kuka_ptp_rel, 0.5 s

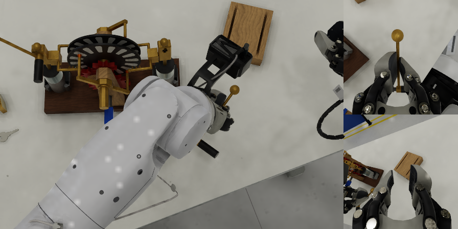R joints -16 -8 -16 -113 16 9 -19, 489 -304 202, 91 28 -32, 14 -91 -39, 28. L joints 35 -83 -22 -75 34 3 -62, 448 -114 98, 21 -47 -86, -82 -56 11, 5. Camera 204 50 925, 30 -9 -95, -29 -96 0

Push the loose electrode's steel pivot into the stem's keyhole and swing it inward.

R: PTP_REL {A1 -1.19, A2 1.29, A3 0.09, A4 -6.26, A5 14.52, A6 -6.70, A7 2.16}
R: GRIP(28.4)
L: PTP_REL {A1 3.22, A2 8.27, A3 -7.03, A4 -6.82, A5 -5.62, A6 -13.75, A7 11.10}
L: GRIP(0.0)
